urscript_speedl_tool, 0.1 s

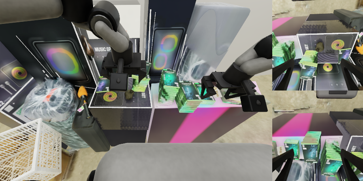R 292 291 254, -1 100 10, -100 -1 -1, 89. L -37 239 287, 0 99 16, -100 0 4, 89. Base. Camera 511, 0 72 70, 100 0 0

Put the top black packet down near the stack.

speedl(in_tool([0.000, 0.000, 0.000, 0.00, 0.00, 0.00]), a=5) # right
rq_move(3) # right
speedl(in_tool([0.000, 0.000, 0.000, 0.00, 0.00, 0.00]), a=5) # left
rq_move(3) # left
set_base([0.046, -0.017, 0.00])
